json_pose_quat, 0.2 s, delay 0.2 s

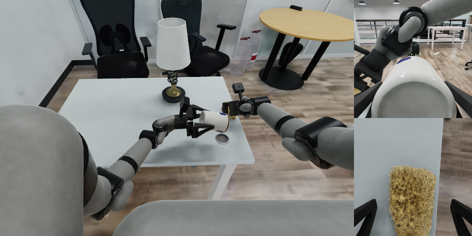R 692 -211 34, 69 12 -71, 18 -98 1, 89. L 520 -65 138, 0 -100 9, -100 0 0, 72. Base. Camera 63 59 625, 69 0 -72, 0 -100 0
{"right": {"position": [0.692, -0.211, 0.034], "rotation": [0.030, -0.921, -0.084, -0.379], "gripper": 0.089}, "left": {"position": [0.520, -0.065, 0.138], "rotation": [0.523, 0.476, -0.476, 0.523], "gripper": 0.072}, "base": [0.000, 0.000, 0.000]}

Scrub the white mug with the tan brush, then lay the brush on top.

{"right": {"position": [0.698, -0.213, 0.028], "rotation": [0.026, -0.920, -0.083, -0.381], "gripper": 0.090}, "left": {"gripper": 0.031}}
